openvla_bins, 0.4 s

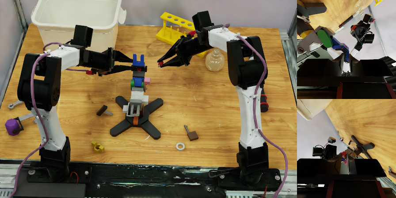R 53 -134 1493, -82 28 49, 47 81 33, 14. L -58 -116 1399, 89 14 44, 8 -98 15, 16. Camera 1199, 0 -64 -77

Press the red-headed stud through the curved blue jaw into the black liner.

103 129 123 138 102 135 0 128 128 128 128 128 129 0
